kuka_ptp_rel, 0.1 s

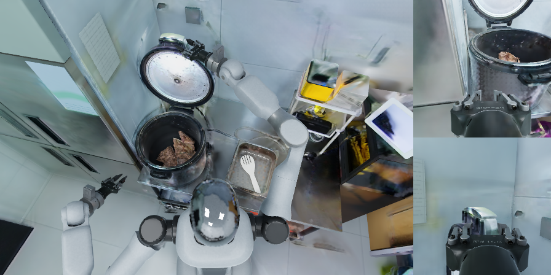R joints -125 -76 103 56 118 -10 -10, 759 118 719, 68 73 1, 73 -68 2, 54. L joints 152 -53 -116 -122 -61 27 48, 300 450 285, 76 -33 -55, -40 -92 0, 28. Camera -149 11 1374, 52 0 -85, -3 -100 -2

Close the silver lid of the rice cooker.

R: PTP_REL {A1 0.11, A2 0.12, A3 0.09, A4 0.55, A5 -0.03, A6 0.11, A7 -0.42}
R: GRIP(47.9)
L: GRIP(28.2)
